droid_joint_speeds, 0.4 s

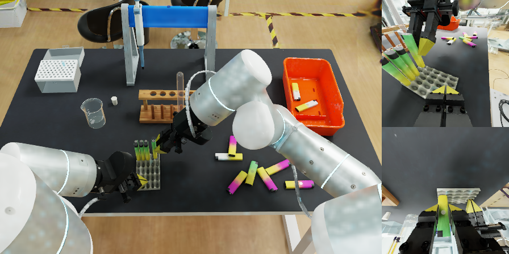R joints -41 70 -31 101 -104 23 -146, 643 95 60, -3 65 -76, -100 -4 1, 20. L joints 80 76 68 117 61 96 -11, 550 138 20, 31 -64 -71, -90 -43 -1, 0. Camera 66 24 859, 63 -2 -78, -2 -100 1

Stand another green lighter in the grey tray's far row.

[0.05, 0.01, 0.01, -0.01, -0.05, -0.05, -0.01, 0.90, 0.00, 0.00, 0.00, 0.00, 0.00, 0.00, 0.00, 1.00]
